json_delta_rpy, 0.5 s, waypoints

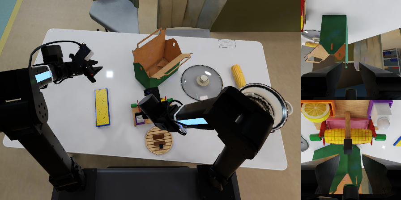R 290 -29 166, 58 10 -81, -14 99 2, 41. L 453 205 259, 52 -64 -57, 78 63 -1, 34. Camera -3 -4 912, 40 -2 -92, -4 -100 0

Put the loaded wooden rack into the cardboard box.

{"right": {"position": {"x": 5.9, "y": -5.7, "z": 4.9}, "rotation": {"roll": -1.1, "pitch": -2.0, "yaw": -1.4}, "grip": 0.50}, "left": {"position": {"x": 0.2, "y": 0.6, "z": -0.1}, "rotation": {"roll": 0.2, "pitch": 0.0, "yaw": 0.1}, "grip": 0.42}}
